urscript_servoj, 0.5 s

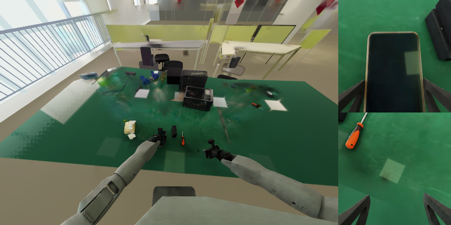R joints -4 -59 53 103 -62 -21 -21, 427 -268 131, 54 19 -82, 34 -94 0, 76. L joints 10 26 -40 -75 48 31 -17, 566 143 55, 53 -18 -83, -19 -98 8, 82. Torso joints -65. Base. Camera 159 60 959, 63 0 -78, 1 -100 0
servoj([-0.0750, -1.0358, 0.9240, 1.7958, -1.0896, -0.3617, -0.3749]) # right
rq_move(39) # right
servoj([0.1806, 0.4474, -0.7020, -1.3054, 0.8436, 0.5459, -0.2979]) # left
rq_move(22) # left
set_torso([-0.065])
set_base([0.000, 0.000, 0.0000])

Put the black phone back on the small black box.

rq_move(37) # right
servoj([0.1763, 0.4515, -0.7101, -1.3619, 0.8153, 0.5818, -0.3738]) # left
rq_move(139) # left
set_base([0.000, 0.000, -0.0005])
